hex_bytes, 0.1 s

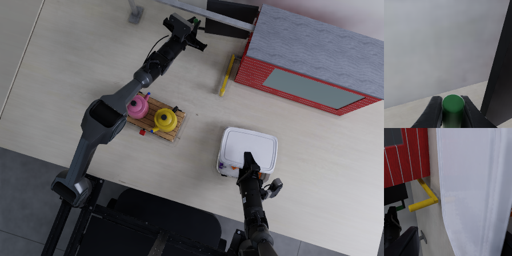R 172 1134 34, -5 48 88, -12 87 -48, 59. L 11 1125 498, 54 35 77, 82 0 -58, 16. Camera 1232, 0 99 12, 100 0 0

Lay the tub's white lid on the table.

8008008008008008006C68117E88548098147FDE7B
